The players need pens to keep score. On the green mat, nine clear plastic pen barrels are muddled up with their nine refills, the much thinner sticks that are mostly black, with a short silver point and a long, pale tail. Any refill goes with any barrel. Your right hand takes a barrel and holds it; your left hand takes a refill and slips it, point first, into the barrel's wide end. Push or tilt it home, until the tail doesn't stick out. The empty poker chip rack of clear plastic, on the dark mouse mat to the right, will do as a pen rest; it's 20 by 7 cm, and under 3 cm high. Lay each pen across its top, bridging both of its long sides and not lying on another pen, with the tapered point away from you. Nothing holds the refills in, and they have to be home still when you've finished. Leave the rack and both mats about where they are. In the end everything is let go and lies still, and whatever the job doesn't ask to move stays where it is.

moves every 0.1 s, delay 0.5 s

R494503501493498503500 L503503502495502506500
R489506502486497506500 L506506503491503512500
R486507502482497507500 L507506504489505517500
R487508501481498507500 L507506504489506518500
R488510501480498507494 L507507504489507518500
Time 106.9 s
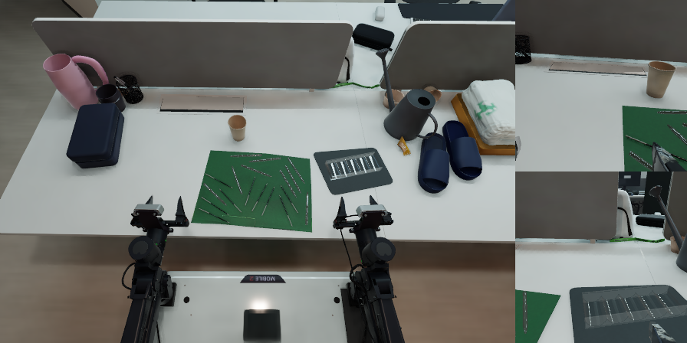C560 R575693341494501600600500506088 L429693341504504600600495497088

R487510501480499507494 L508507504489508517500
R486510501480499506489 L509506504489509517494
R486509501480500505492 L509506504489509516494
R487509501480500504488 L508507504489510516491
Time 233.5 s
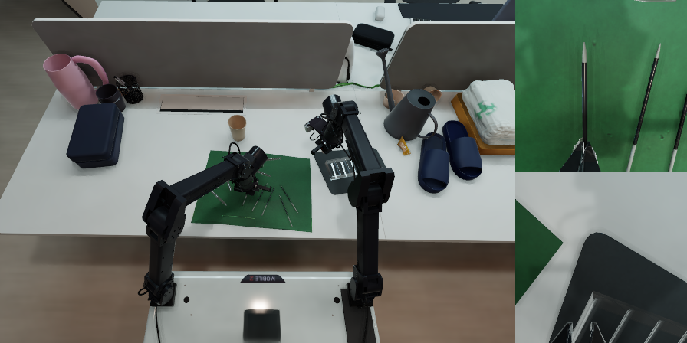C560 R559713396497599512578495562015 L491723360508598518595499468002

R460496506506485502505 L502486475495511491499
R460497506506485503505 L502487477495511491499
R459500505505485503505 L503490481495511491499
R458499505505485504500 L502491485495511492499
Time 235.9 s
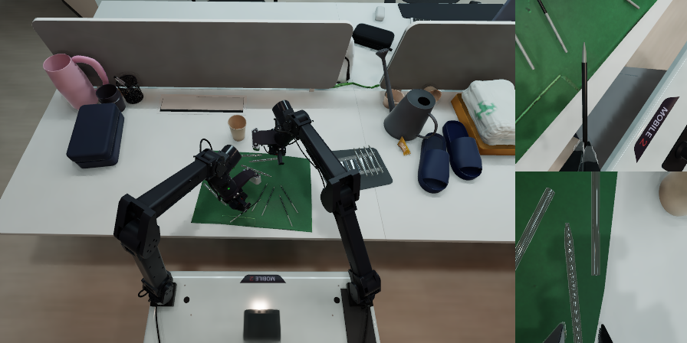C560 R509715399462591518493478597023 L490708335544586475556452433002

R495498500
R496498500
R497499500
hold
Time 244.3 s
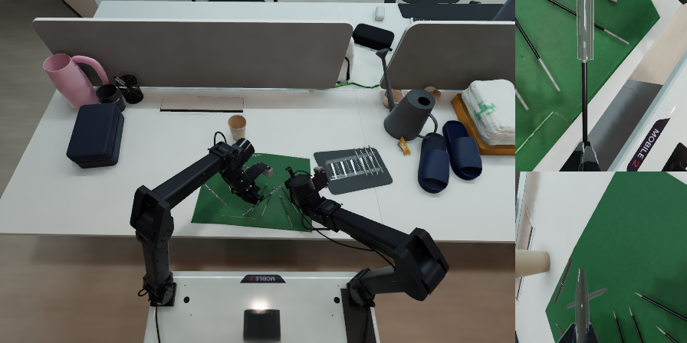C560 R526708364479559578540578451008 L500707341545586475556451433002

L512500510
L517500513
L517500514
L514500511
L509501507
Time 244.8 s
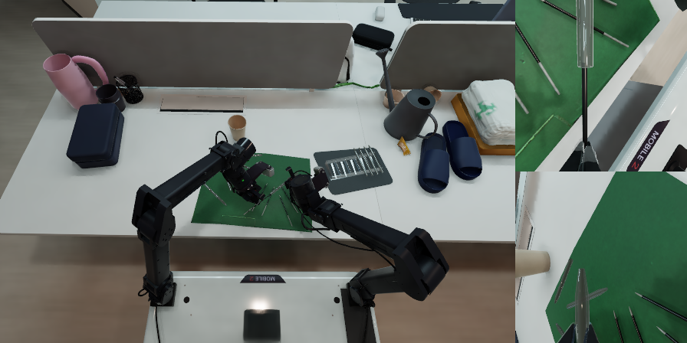C560 R526708364479559578540578451008 L501707342545586475556451433002

L505500503500500501514
L502500502500500500512
L496493502500500500508
L492487503
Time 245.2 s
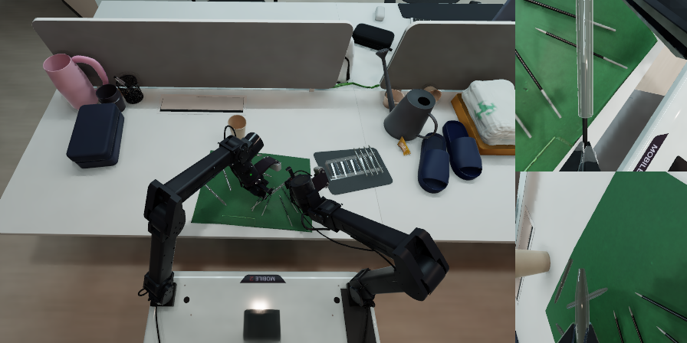C560 R526708364479559578540578451008 L507707347545586475556451433002

R509497506494499505493 L481487501502498501500
R518493511488498510493 L470490499503497502500
R523494513483497514493 L475504504506495504500
R522499509482495514493 L485518510508493505500
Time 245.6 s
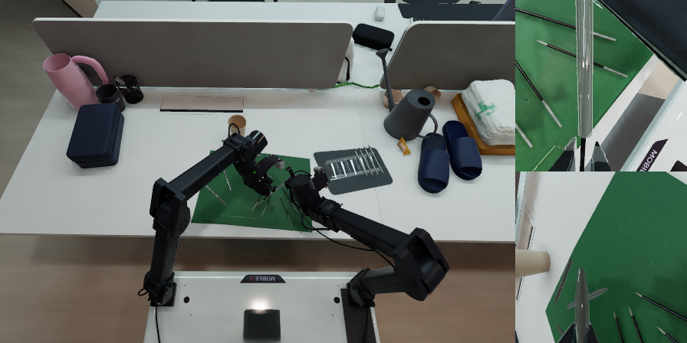C560 R526708364479559578540578451008 L508707348545586475556452433013

R521503507481493514493 L494526512509492507500
R521505507481492514493 L499523512510491507500
R521505507481492514493 L502515511510491506500
R521505507481492514493 L503511510510491506500
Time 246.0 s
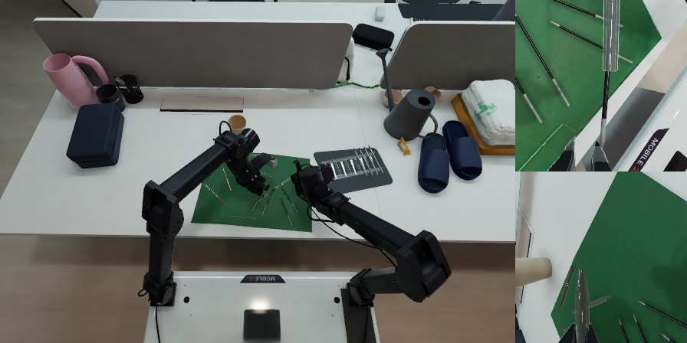C560 R532705368475564573534576445008 L501704348543588478560454434013

R521505506481492514493 L502508508509491507505
R521505505482492515493 L501506506509491507505
R521505505482491515493 L500505505508491507500
R520505505482491515493 L500505506508490508500
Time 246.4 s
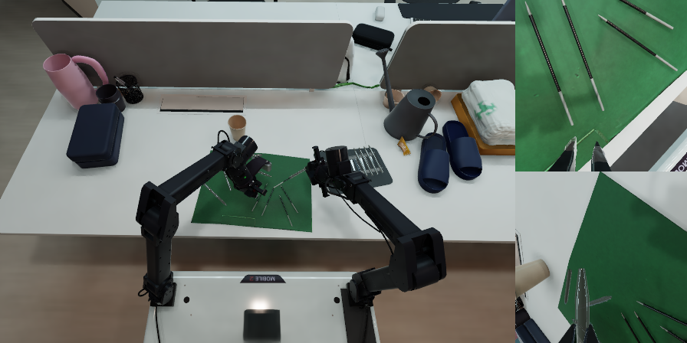C560 R542704374461573557523567430008 L498714351535593490570466437013

R521505504484488511493 L501505506508490508500
R522505504487484507493 L500506505507490508500
R519504503494481500493 L500508504506491509500
R517504500499480496493 L499508504506491509500
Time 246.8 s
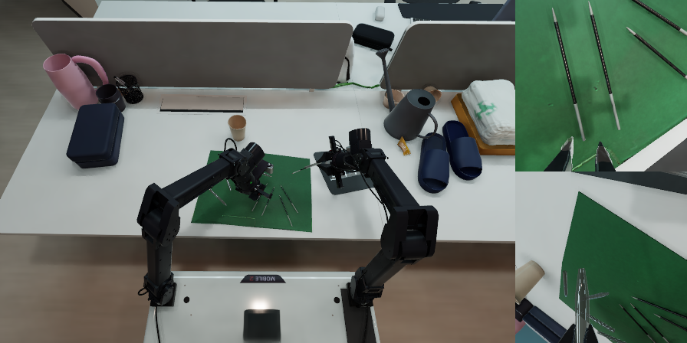C560 R552705379446575537518554418008 L498718352526597502578480441017

R516503501503480492493 L499504503505494506500
R518505502504481491493 L498501503503496502500
R520506503505482490493 L498500503
R520506503506482490493 L499500503
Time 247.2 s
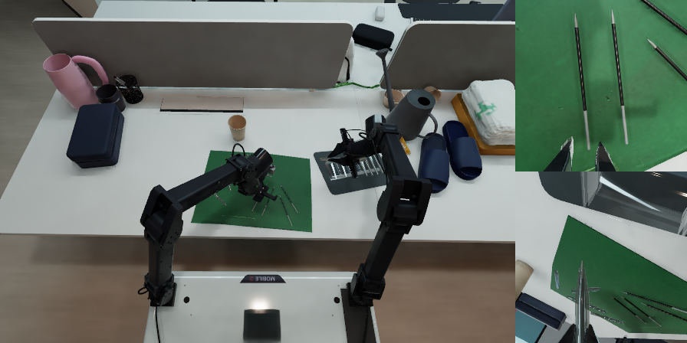C560 R562707384436575517525541412008 L499720353515598512585493449017

R519505503506482490493 L499499503
R519505504507482491493 L499499503
R519506504507482490493
R519507504506483490493
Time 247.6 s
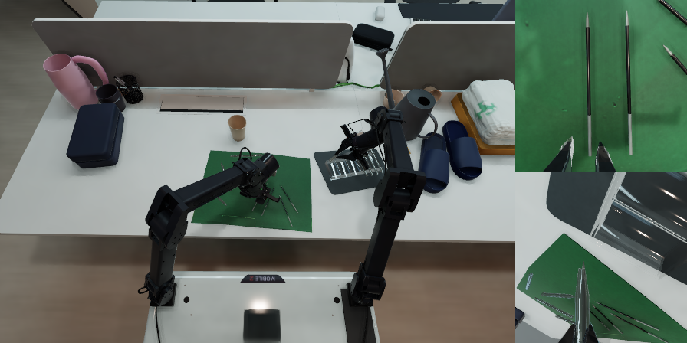C560 R568708387442581507547541422008 L499721353508598516588500453018

R518508504506483490493
R517509504506483490493
R516510503506482489493
R514510504506482489493
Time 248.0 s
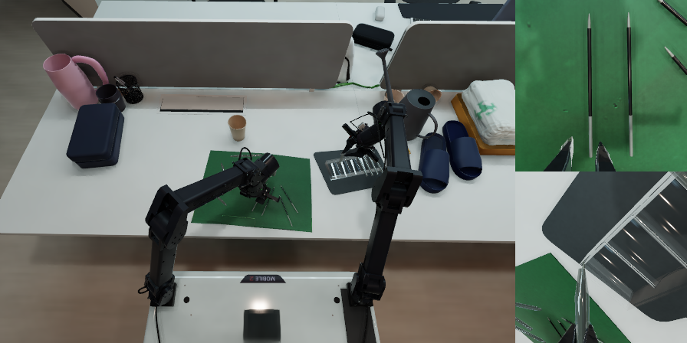C560 R577710391454589505571540441008 L499721354508598517589501454018

R511511504507482490493
R508512503507482490493
R506510503509482490494
R504508504512482490493
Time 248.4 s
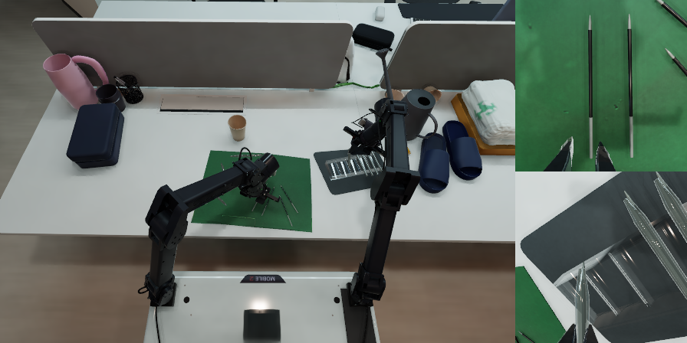C560 R584712393467594505586533461008 L499721354508598517589501454018

R503508504512483492494
R502507505512485493494
R501506505512486493494
R501504504513486493494
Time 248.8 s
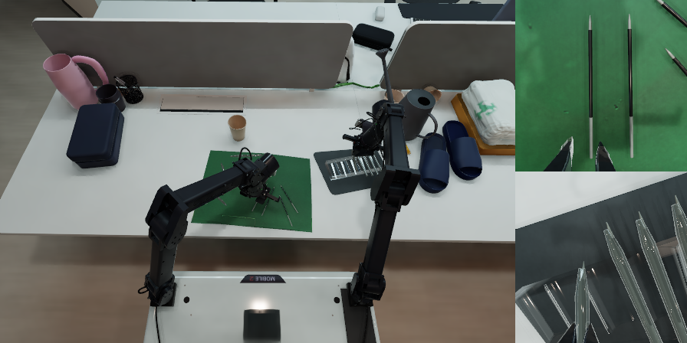C560 R588717394478597506595523480008 L499721354508598518589501454018

R500503504513487494494
R500501504512488495494
R500502504508492498494
R500504504505495499494
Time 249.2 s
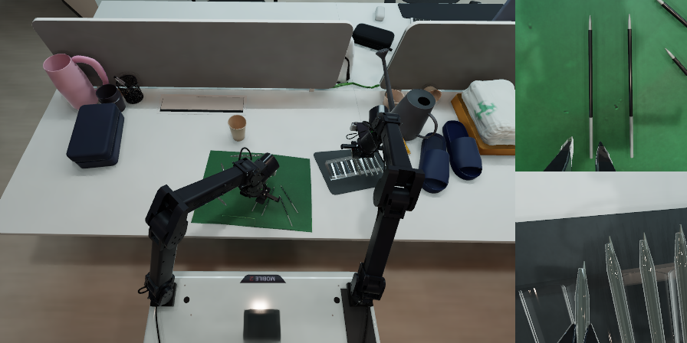C560 R590721395488598517599512504008 L499721354508598518589501454018

R499506502502498501494
R499506500
R499503500
R499502499
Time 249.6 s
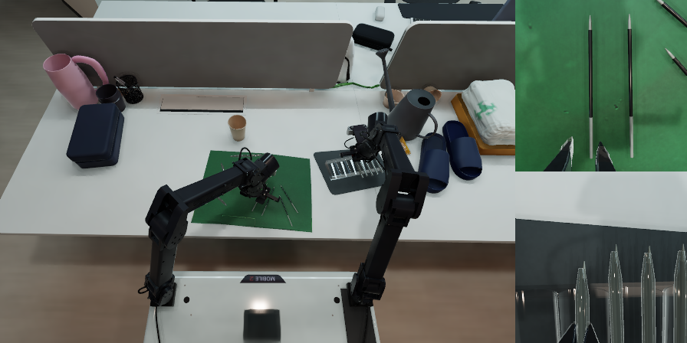C560 R591723395492595529598502520008 L499721354508598518589501454018

R498502499
R498502499
R497502499
R498502498
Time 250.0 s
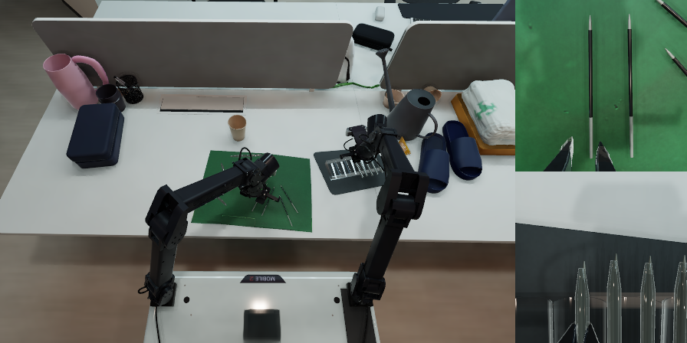C560 R591725396493595531598500522008 L499721354508598518589501454018

R498502499
R498501498
R498501498
R498501498
R499501498
R499501498
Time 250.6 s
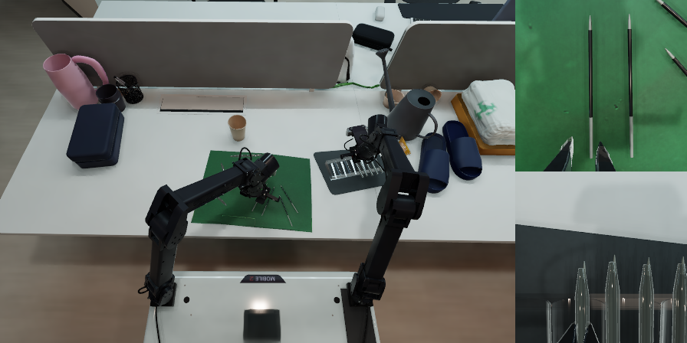C560 R591725396492594532597501522008 L499721354508598518589501454018

R499501498
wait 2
R499501499499500500514 L504510505
R499501499499500500506 L507520511
R500494500 L508525511
R501487504 L506524509499499501500
R502478504 L504518505
R502473504 L503516503
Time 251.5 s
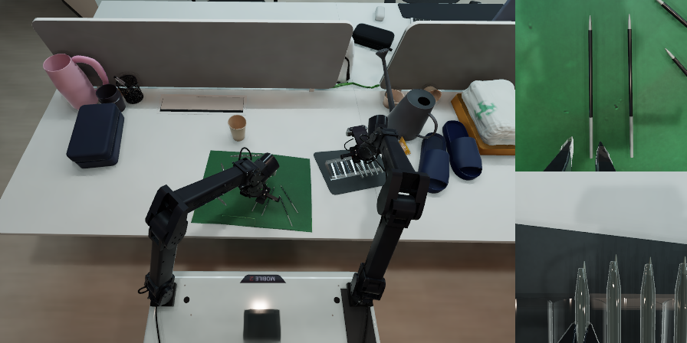C560 R591725396491594532597502522009 L499721354508598518589501454018

R489473502501504499500 L502512502
R476475500500508500500 L501512501
R467481500498514501500 L500509500
R467486500498518501500 L500507500
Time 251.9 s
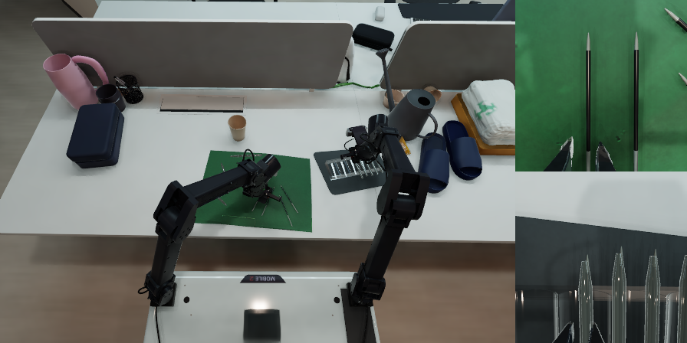C560 R591723395490595530597503523013 L501729357507598517589501455018

R470490499497521501500 L500505500500501500492
R470491499497522501500 L500504500500501500492
R470491501498522502500 L499504500500500501486
R470495500497522502500 L498503500500500501491
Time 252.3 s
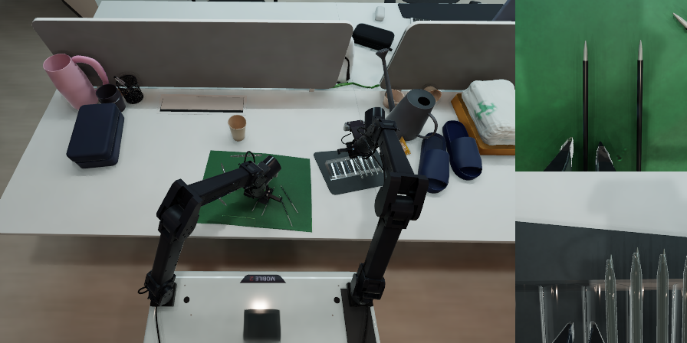C560 R584716395491596528598504518013 L501732358508598518590501455018

R472497500497520502500 L493489496499501501500
R475497500498519501500 L488476492498503500500
R481497501499515501500 L487471490498503499500
R479496501499516501500 L486470487498505496499
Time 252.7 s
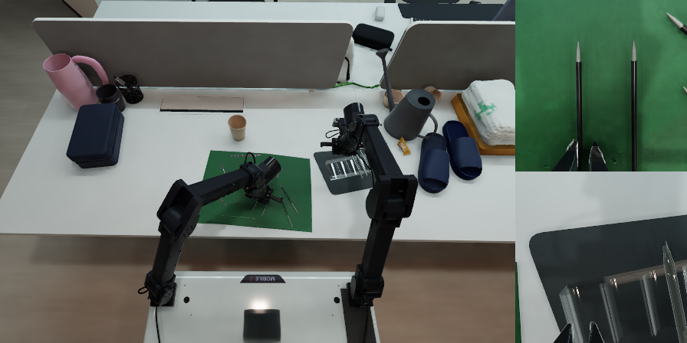C560 R571712393495597525600506496013 L502733358509598518589500455006

R475496501498518502500 L482474481496508496499
R482498501499514501500 L487482484496507497499
R480498500499515501505 L487483486497507496499
R477497501500518502505 L484484483496509495499
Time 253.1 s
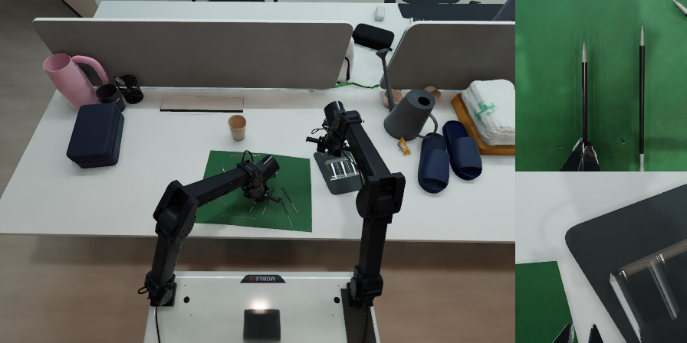C560 R559712392497598521596509475013 L499728357508598517589501454002

R468497500499520503500 L481480478495511494499
R466498499499521504500 L480480479495511494499
R468499499499521504500 L481484479494511494499
R468499500500521504500 L482486480494511494499
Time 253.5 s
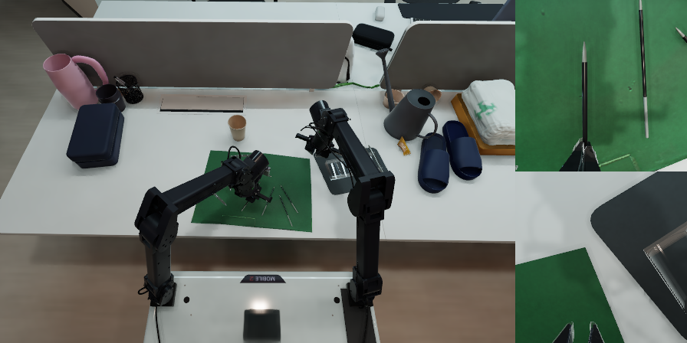C560 R550711391497598517590510458014 L493720352512598514586497449002

R467498500501521504500 L485488482494511494499
R467499499501521505500 L488489483494511494499
R467499500502522505505 L491492486494510495499
R467499501503522506505 L493494488494510495499
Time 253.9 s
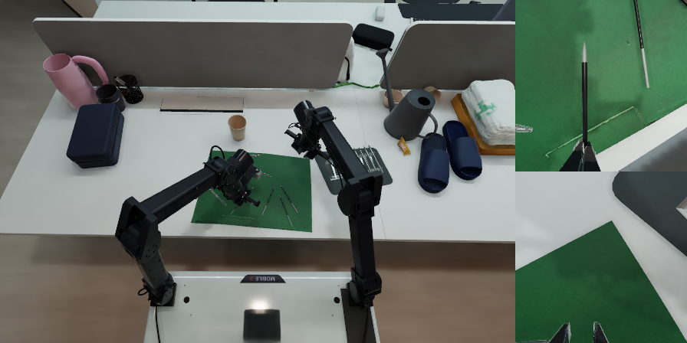C560 R539711390496599516581512442018 L486714347519598509580490441002

R467500501504521506505 L496495490493510495499
R467499502505521506500 L498494491493511494499
R470500504505522506500 L499494492493511494499
R473500504504522506500 L498495492493511494499
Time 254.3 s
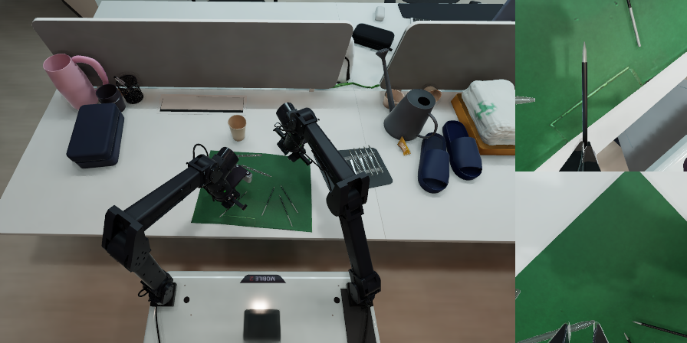C560 R524711389494599516561516423019 L479709341525597499571481433002

R478500505504522506500 L498495492493511494499
R482500505505521506500 L499495491492511494499
R490499506504514503500 L501496493494507496499
R493497506504515503500 L500496493494507496499
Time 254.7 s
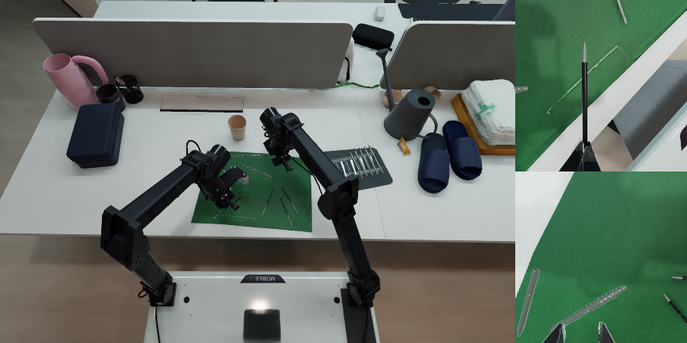C560 R511712386491598519540521411024 L476707338529595490563473427002

R494495507505518503500 L499496493494508495499
R494498505504520503500 L500496494495506496499
R493497505504520504500 L503497495497504497499
R495498505504520503500 L504497496498502497499
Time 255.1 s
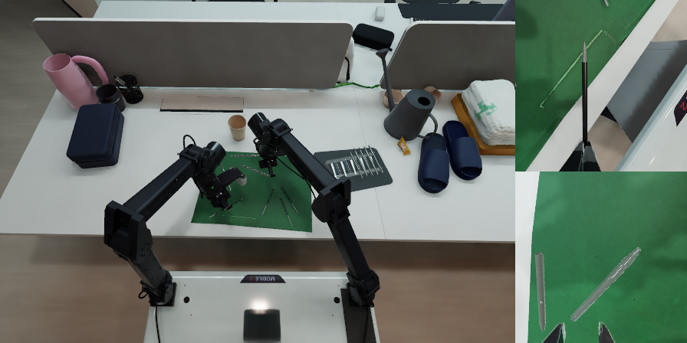C560 R504713386489597522519524405024 L474707337531593480553466423002

R495498506505521502500 L504497497498501497499
R495499505505520502500 L504497497498500497499
R495500505505520502500 L504498497498500497499
R497501506505518502500 L503498498
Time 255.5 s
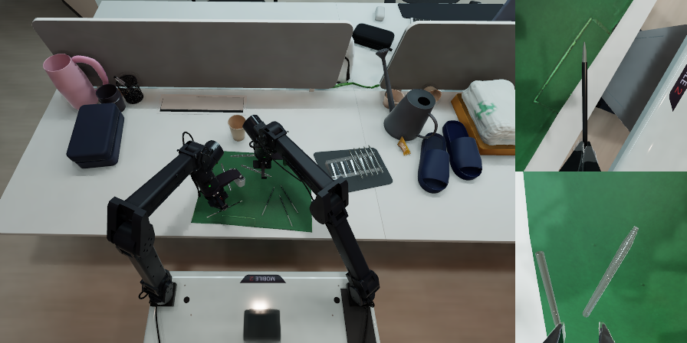C560 R500714385490596526497526403024 L473706336531591473547461421002

R498502506505516501500 L502499498
R499500506504511500500
R501499506504506500500
R502498505503503499500
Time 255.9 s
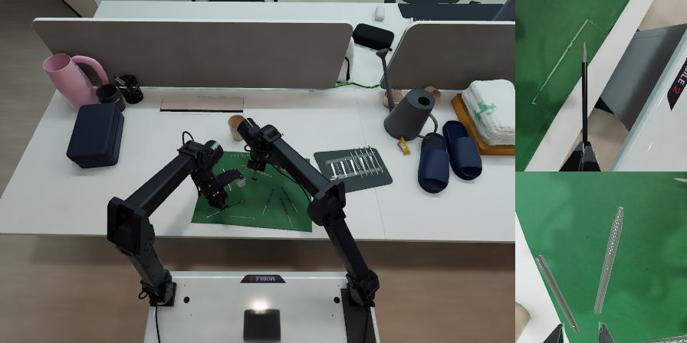C560 R498714385493595529477527406024 L473706336532591473545460420002

R502496505503502499500
R502493506504502499500
R502496505503501499500
R501497504
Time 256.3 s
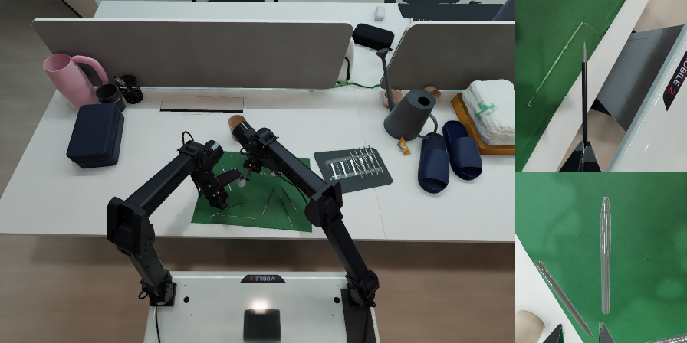C560 R496715385496594533461529413024 L474705335534590472545458421002

R500497503
R500498502
R500498501
hold
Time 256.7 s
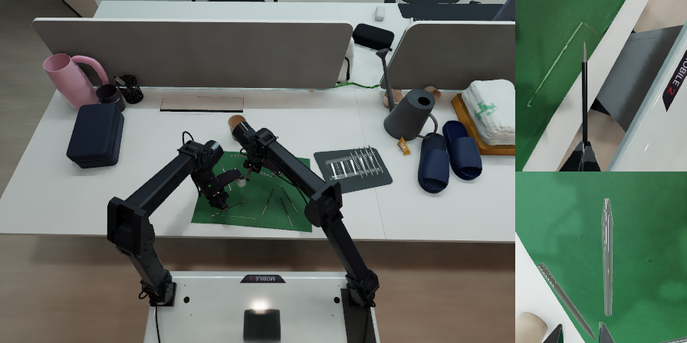C560 R497715386497594533459530414024 L474705335534590472545458421002

hold
hold
R505511497497500498500
R510522493493500497500
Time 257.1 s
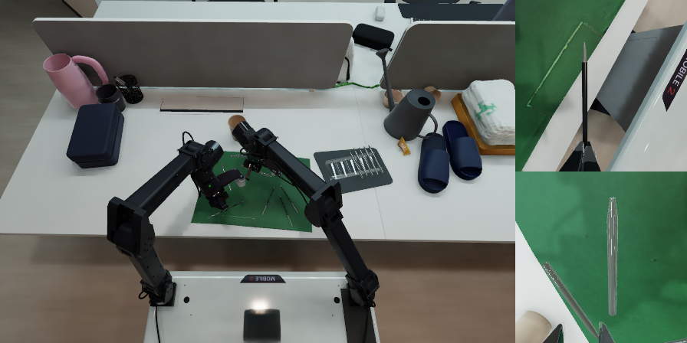C560 R497715387498594535459531414024 L474705335534590472545458421002

R512529492491500496500
R509531492490499496500
R506531493490499496500
R504530493489499495500
R502522495492499497500
R502518495495499499500
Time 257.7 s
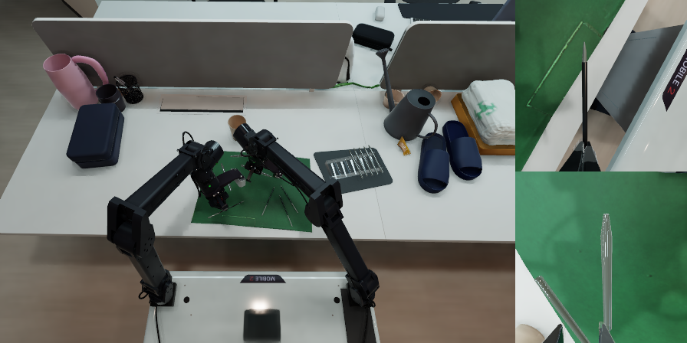C560 R499719385501595531459529413024 L474705335534590471545458421002

R501514496497499500500
R500512498
R499507499
R499506499
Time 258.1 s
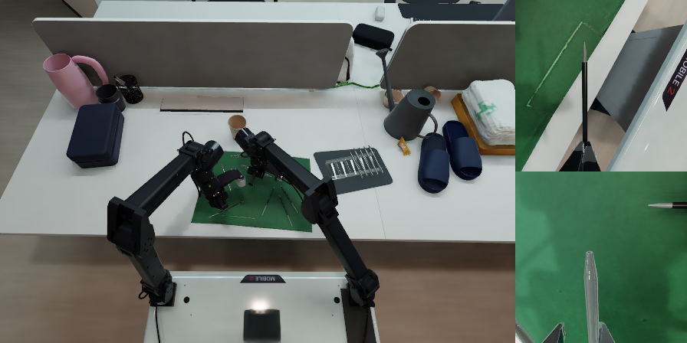C560 R501728384506597522460523411024 L474705335534590471545458421002

R499506499498500501489
R499506499498500501489
R500505499498500500480
R500504498498500500486
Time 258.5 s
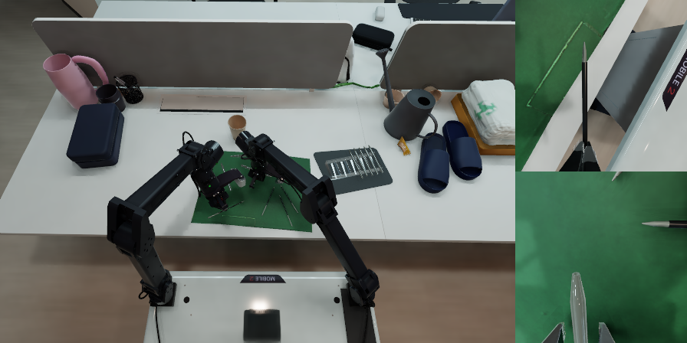C560 R502732383507598520461521410024 L474705335534590471545458421002

R504490494500498499493
R508476490501496499493
R509470490502495499493
R512466488505492499493
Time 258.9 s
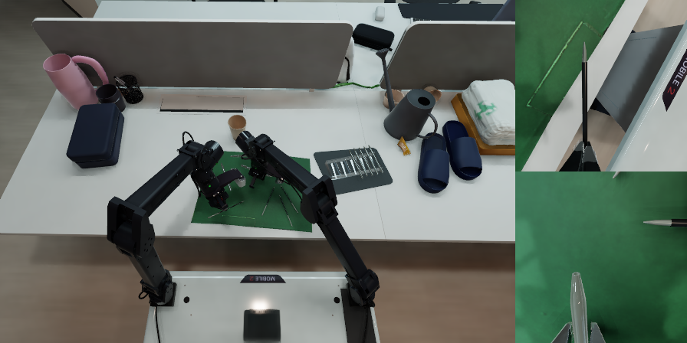C560 R502732384506598520461521410014 L474705335534590471545458421002

R517470482507489498493
R511479489507491498493
R510480492509491499493
R515483487509489499493
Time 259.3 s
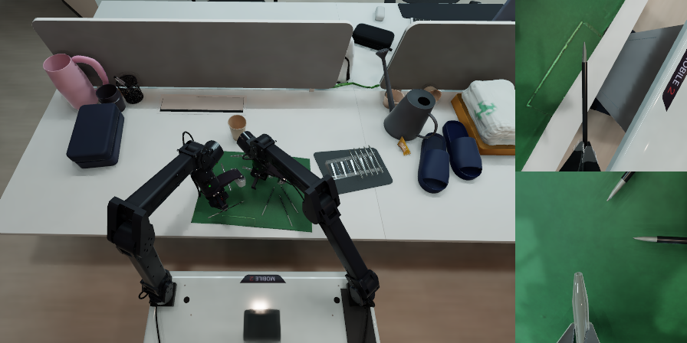C560 R504729381507598519463521409009 L474705335534590471545458421002

R520480482510486499493
R519478484512485500493
R517482485512485500493 L513500501
R516485486512485500493 L525501501
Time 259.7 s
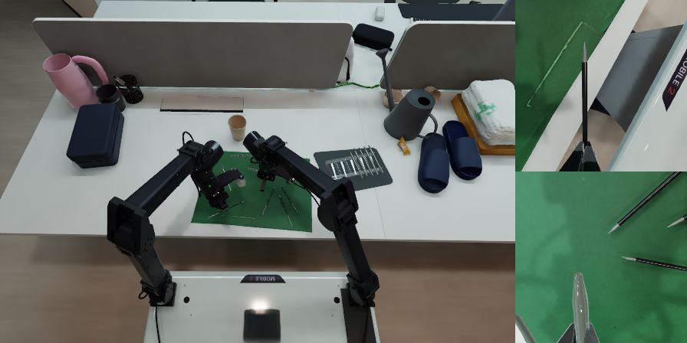C560 R509720375505597526473526407009 L474705335534590471545458421002

R513487490512485500493 L530501502
R511489492512486501493 L527502504
R506492498509491501493 L516501504
R503493500509490501493 L512501505
